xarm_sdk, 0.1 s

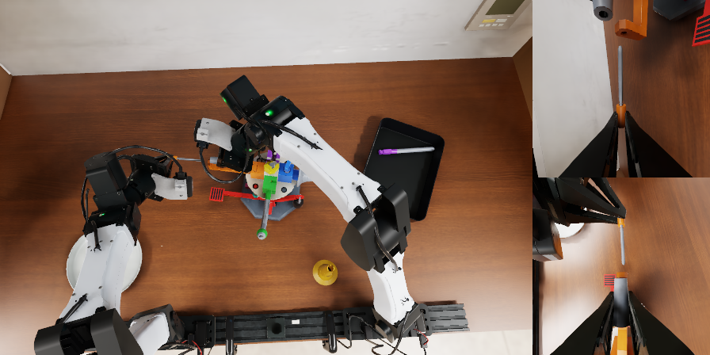R 360 115 183, 2 56 -83, 98 -16 -9, 19. L 375 243 167, 77 -36 -53, -53 9 -84, 10. Camera 30 31 903, 37 -2 -93, -5 -100 0
right.set_servo_cartesian([360.4, 114.9, 182.9, -174.1, -33.3, 77.3])
right.set_gripper_position(171)
left.set_servo_cartesian([374.7, 242.7, 166.9, -122.0, -7.1, -110.7])
left.set_gripper_position(90)

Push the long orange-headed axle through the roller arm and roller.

right.set_servo_cartesian([359.3, 116.2, 178.9, -174.7, -32.4, 77.7])
right.set_gripper_position(0)
left.set_servo_cartesian([374.7, 242.9, 166.8, -122.0, -7.0, -110.6])
left.set_gripper_position(0)
